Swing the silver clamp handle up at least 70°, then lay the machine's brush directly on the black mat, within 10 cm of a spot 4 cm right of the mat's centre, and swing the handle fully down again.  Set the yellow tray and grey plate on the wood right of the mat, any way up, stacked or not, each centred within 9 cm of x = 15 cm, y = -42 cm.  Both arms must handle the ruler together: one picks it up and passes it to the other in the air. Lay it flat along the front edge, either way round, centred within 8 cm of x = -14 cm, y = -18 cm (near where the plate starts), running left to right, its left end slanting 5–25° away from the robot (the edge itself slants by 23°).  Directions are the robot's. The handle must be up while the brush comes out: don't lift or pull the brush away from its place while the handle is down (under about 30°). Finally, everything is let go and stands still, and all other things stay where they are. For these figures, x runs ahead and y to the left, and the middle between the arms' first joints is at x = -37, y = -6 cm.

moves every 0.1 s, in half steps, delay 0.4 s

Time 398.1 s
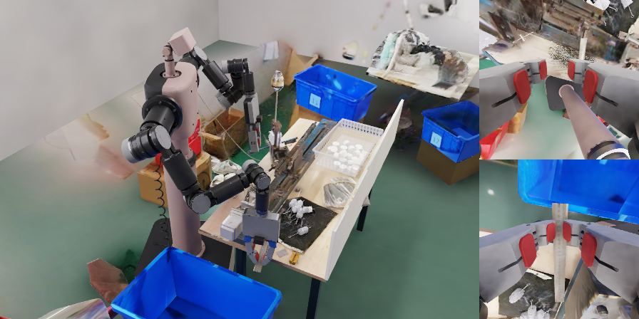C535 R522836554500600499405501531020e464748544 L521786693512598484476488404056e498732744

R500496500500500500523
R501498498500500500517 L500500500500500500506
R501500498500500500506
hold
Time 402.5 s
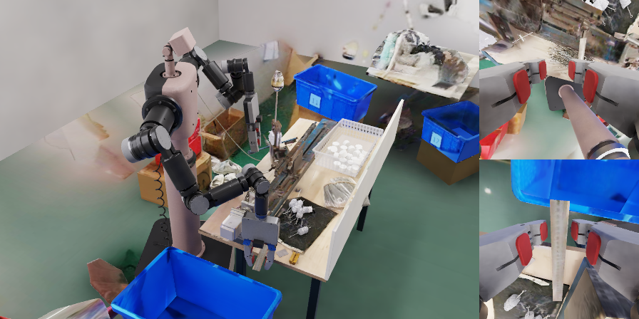C535 R521841554500600500405500530054e462750544 L521785693513598484476487404056e498733744

hold
hold
hold
L500500500500500500506
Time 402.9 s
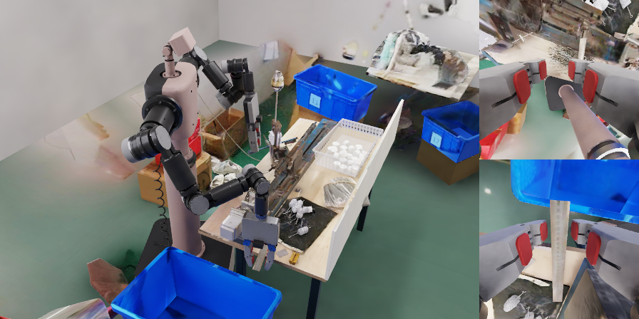C535 R521841554500600500405500530054e462750544 L521785693513598484476487404055e498733744

hold
hold
hold
hold
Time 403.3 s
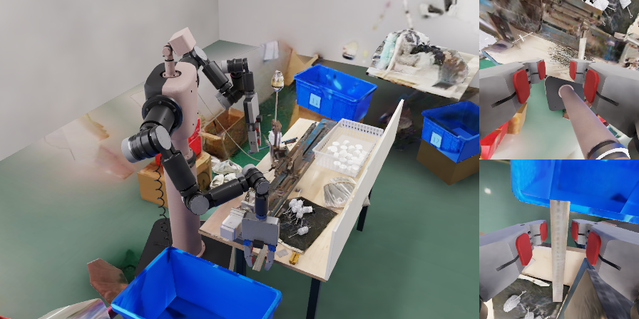C535 R521841554500600500405500530054e462750544 L521785693513598484476487404050e498733744

L500500500500500500505
hold
L500500500500500500506
hold
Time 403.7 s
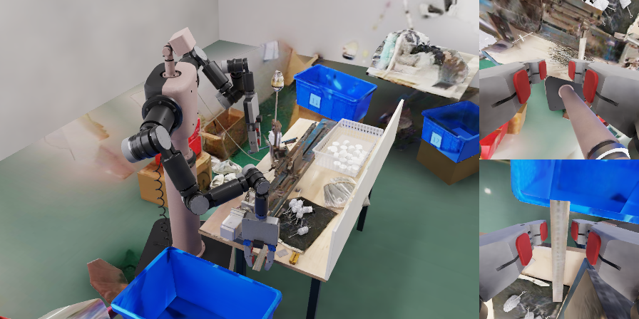C535 R521841554500600500405500530054e462750544 L521785693513598484476487404055e498733744

hold
hold
hold
L500500500500500500506
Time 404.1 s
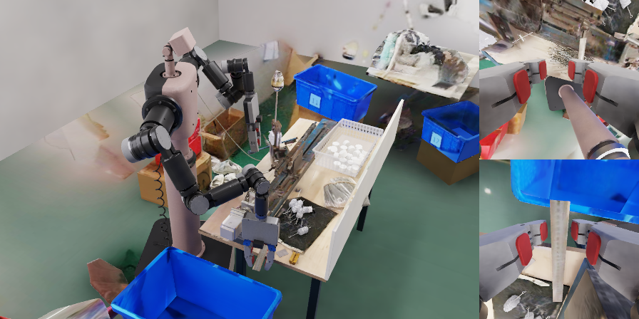C535 R521841554500600500405500530054e462750544 L521785693513598484476487404055e498733744

hold
hold
hold
hold
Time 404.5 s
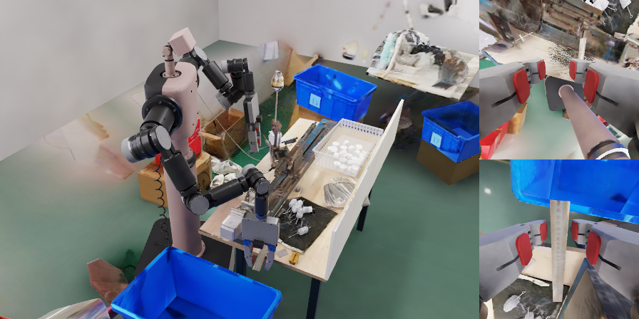C535 R521841554500600500405500530054e462750544 L521785693513598484476487404050e498733744

L500500500500500500506
hold
L500500500500500500505
hold
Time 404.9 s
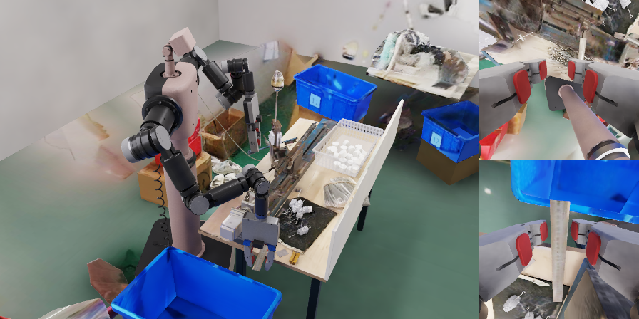C535 R521841554500600500405500530054e462750544 L521785693513598484476487404055e498733744

hold
hold
hold
L500500500500500500505
